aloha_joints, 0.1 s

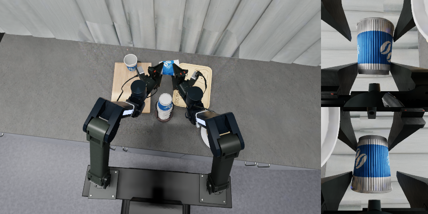R joints 20 119 53 66 -11 91, 501 -38 258, 87 50 0, 0 0 100, 83. L joints -22 122 58 66 9 -89, 514 17 253, 86 -50 -2, -2 -1 -100, 59. Camera 56 6 1002, 33 1 -94, 6 -100 1
[-0.390, 2.128, 1.006, 1.148, 0.165, -1.561, 0.70, 0.344, 2.082, 0.926, 1.152, -0.197, 1.583, 0.99]

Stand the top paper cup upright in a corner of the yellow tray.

[-0.393, 2.128, 1.004, 1.154, 0.176, -1.556, 0.69, 0.349, 2.112, 0.969, 1.135, -0.185, 1.583, 1.00]
